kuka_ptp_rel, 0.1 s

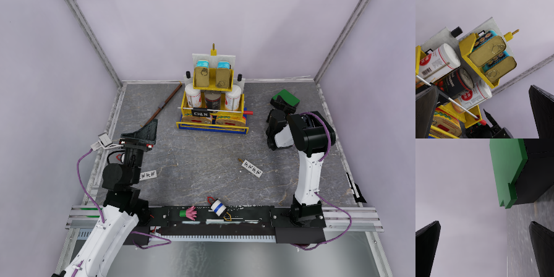R joints 9 127 48 68 37 96, 517 -297 73, 87 -47 -15, -13 7 -99, 83. L joints -16 20 11 27 -9 -58, 255 233 301, 95 -10 30, -31 -46 84, 84. Camera -108 16 857, 49 3 -87, 1 -100 -3

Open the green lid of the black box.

R: PTP_REL {A1 -0.48, A2 0.41, A3 0.50, A4 -0.02, A5 -0.47, A6 -0.26}
R: GRIP(83.8)
L: GRIP(83.6)
